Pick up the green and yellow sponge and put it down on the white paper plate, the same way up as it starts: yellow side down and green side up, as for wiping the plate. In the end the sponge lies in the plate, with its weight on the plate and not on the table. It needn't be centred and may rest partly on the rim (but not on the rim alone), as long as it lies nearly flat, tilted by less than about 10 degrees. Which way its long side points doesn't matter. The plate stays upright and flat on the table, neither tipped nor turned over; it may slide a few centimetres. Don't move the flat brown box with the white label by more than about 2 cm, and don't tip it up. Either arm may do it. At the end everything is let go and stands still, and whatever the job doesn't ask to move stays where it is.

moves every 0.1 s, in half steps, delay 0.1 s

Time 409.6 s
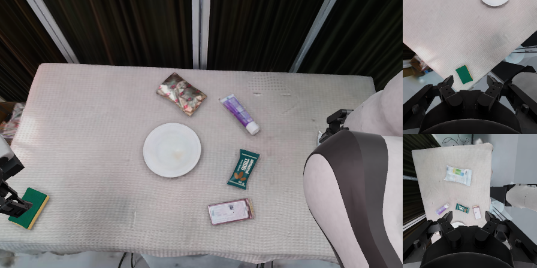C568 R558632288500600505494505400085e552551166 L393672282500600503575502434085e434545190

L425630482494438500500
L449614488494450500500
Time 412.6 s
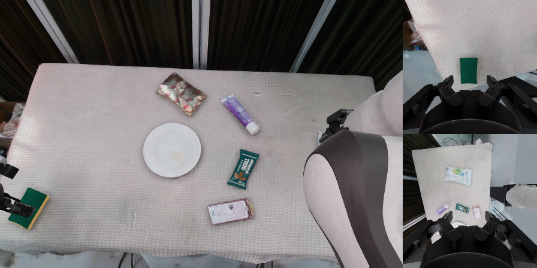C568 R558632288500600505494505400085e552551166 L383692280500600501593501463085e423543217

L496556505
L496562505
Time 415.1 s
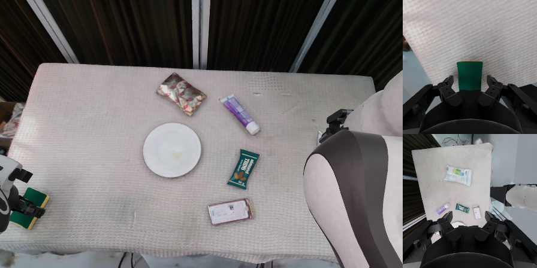C568 R558632288500600505494505400085e552551166 L382707281500600500592500461085e414548236

L498498499500498500460
L498498499500498500460
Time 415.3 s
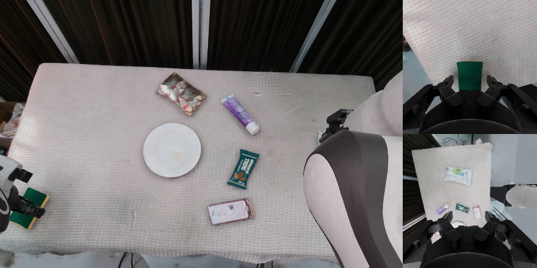C568 R558632288500600505494505400085e552551166 L382707281500600500592500462084e414548236

L498498499500498500460
L499498497500498500460
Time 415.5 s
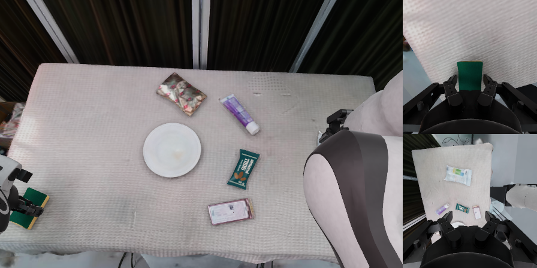C568 R558632288500600505494505400085e552551166 L382707281500600500592500462052e414548236

L499498497500498500460
L499498497500500500460
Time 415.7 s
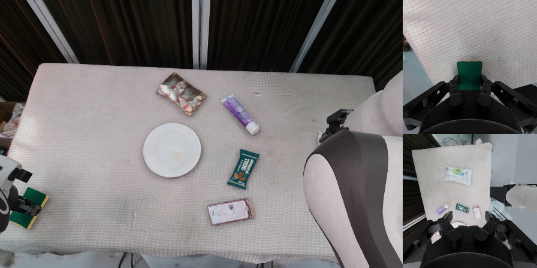C568 R558632288500600505494505400085e552551166 L382707281500600500592500462048e414548236

L501498498500500500460
L501498498500500500460
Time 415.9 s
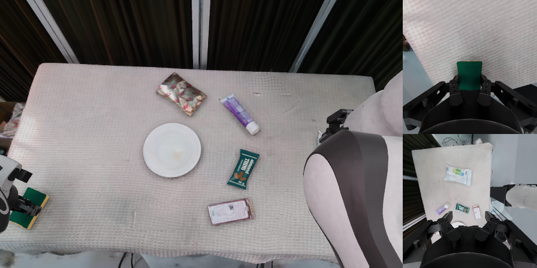C568 R558632288500600505494505400085e552551166 L382707281500600500592500462048e414548236

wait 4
L503474499
L504448500
L536420513
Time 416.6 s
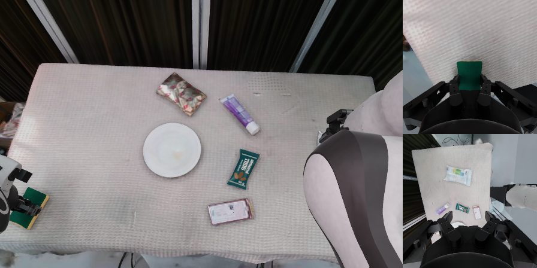C568 R558632288500600505494505400085e552551166 L382707281500600499592500461048e415548235

L567396527
L593402536
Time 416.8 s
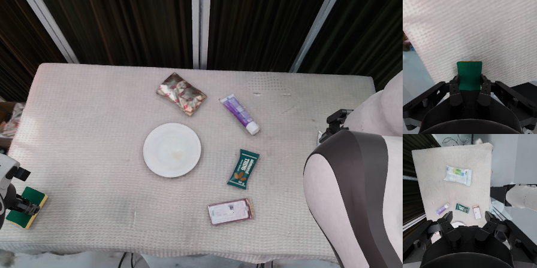C568 R558632288500600505494505400085e552551166 L384702283500600499592499462048e418546230

L606418537
L608442527
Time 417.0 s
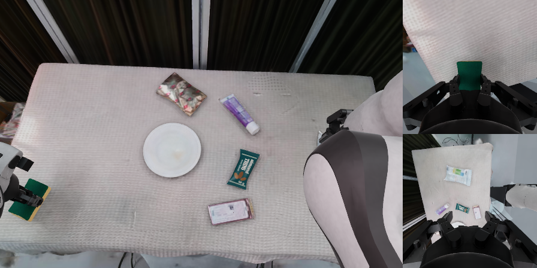C568 R558632288500600505494505400085e552551166 L391695287501600500592499462048e422544224

L579466509
L575478507
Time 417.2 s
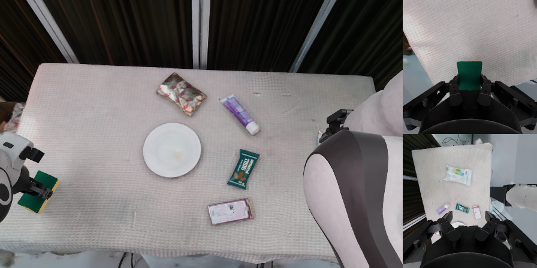C568 R558632288500600505494505400085e552551166 L398692290500600500592500461048e424543221

L575482512
L587480519
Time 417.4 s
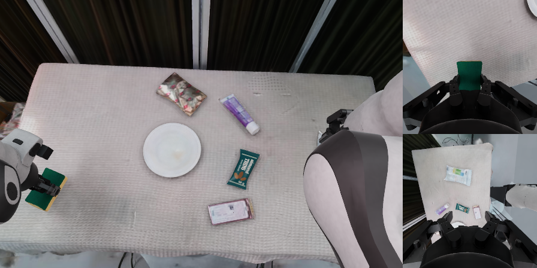C568 R558632288500600505494505400085e552551166 L402692291500600500592500461048e426543220

L572480515
L577480519
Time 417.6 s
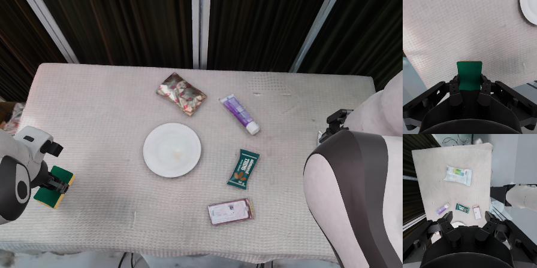C568 R558632288500600505494505400085e552551166 L408692293500600500592500460048e427543220

L577478523
L587478530
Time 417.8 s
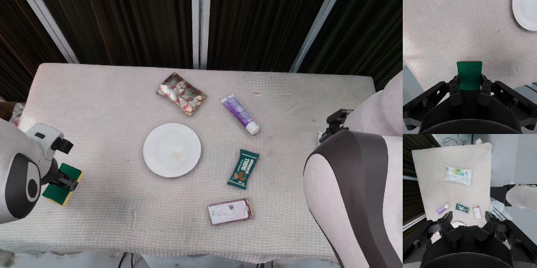C568 R558632288500600505494505400085e552551166 L413692295500600500592500460048e428543220

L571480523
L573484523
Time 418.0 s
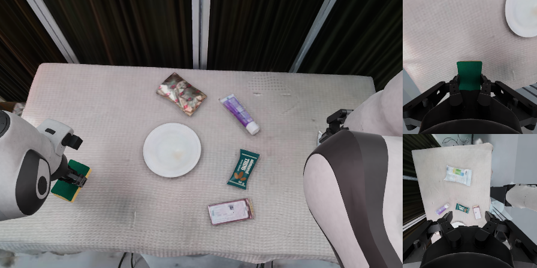C568 R558632288500600505494505400085e552551166 L419691298500600500592500460053e429543221

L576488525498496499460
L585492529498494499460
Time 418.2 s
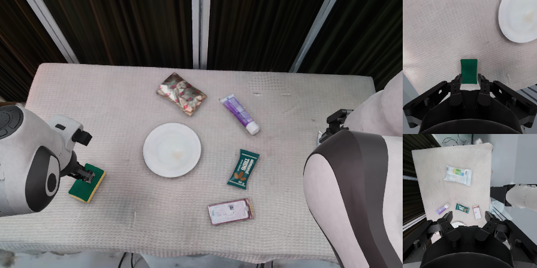C568 R558632288500600505494505400085e552551166 L423690299500600501592501460031e430543221

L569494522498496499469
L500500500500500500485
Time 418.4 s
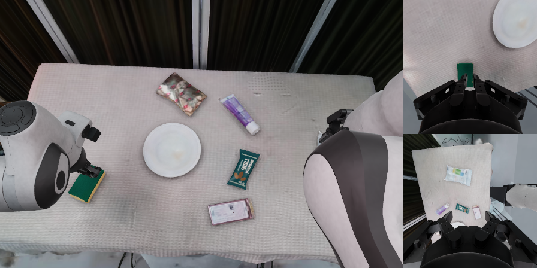C568 R558632288500600505494505400085e552551166 L429689302500600502592501460002e431543221

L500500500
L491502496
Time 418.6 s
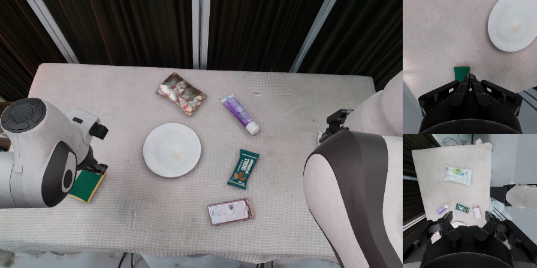C568 R558632288500600505494505400085e552551166 L429688302500600502592501460001e431543221

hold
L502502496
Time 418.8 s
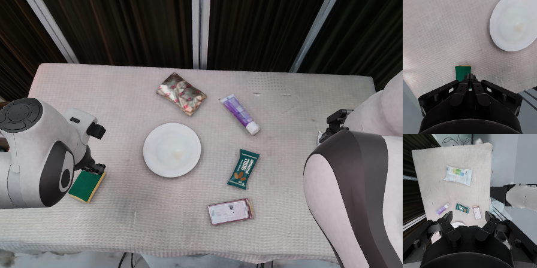C568 R558632288500600505494505400085e552551166 L429688302500600502592501460001e431543221

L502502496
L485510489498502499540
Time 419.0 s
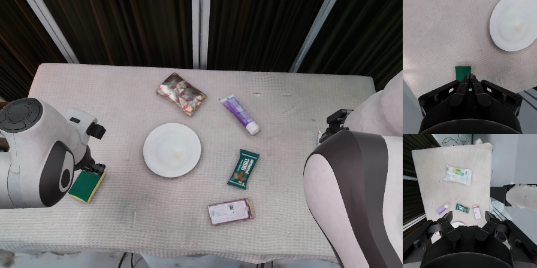C568 R558632288500600505494505400085e552551166 L429688302500600502592501460001e431543221

L470516483494502500540
L459526479494502500540
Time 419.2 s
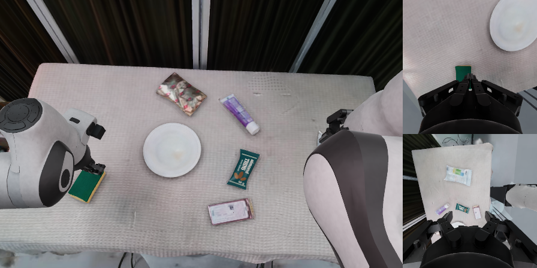C568 R558632288500600505494505400085e552551166 L428689302500600502592501460016e431543221

L455532477496500500540
L461540480497500501540
